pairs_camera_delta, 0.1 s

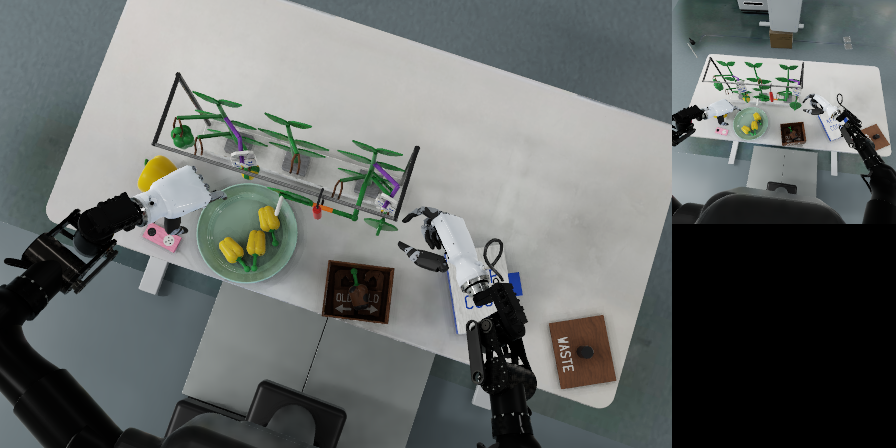R 125 17 1433, -95 -19 26, 23 -97 13, 36, tips -27 114 187, -32 173 207, -38 125 157, -59 130 148, -79 136 140. L -255 -20 1486, 22 35 91, 76 -64 6, 87, tips 8 91 194, 5 209 195, 23 127 151, 45 133 146, 66 138 140. Camera 1560, 0 -13 -99

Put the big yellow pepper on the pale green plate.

R: grip=+6 thumb thumb_x=+0 thumb_y=+1 thumb_z=+0 index index_x=+0 index_y=+0 index_z=+0 | L: position x=-76 y=-63 z=+2 rotation rx=+6.9 ry=-10.6 rz=-10.0 grip=+6 thumb thumb_x=+0 thumb_y=+0 thumb_z=+0 index index_x=+0 index_y=+0 index_z=+0
